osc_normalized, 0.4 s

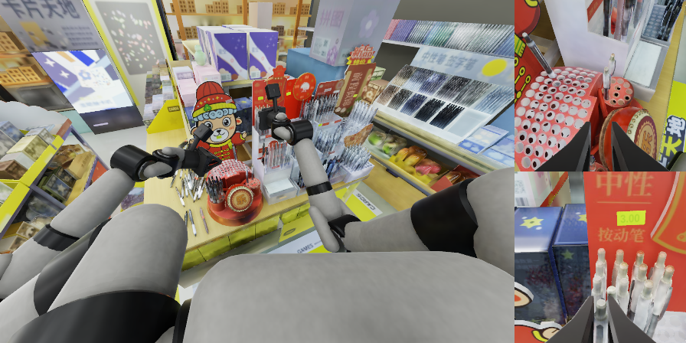R 676 27 387, 89 40 -21, 41 -91 0, 9. L 490 185 303, 57 -60 -56, -73 -68 0, 14. Base. Camera 64 63 676, 71 -3 -71, -2 -100 2

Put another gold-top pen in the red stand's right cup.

[-0.033, -0.008, 0.376, -0.005, -0.016, 0.003, 1.00, 0.000, 0.000, 0.000, 0.000, 0.000, 0.000, 0.68, 0.000, 0.000, 0.001]
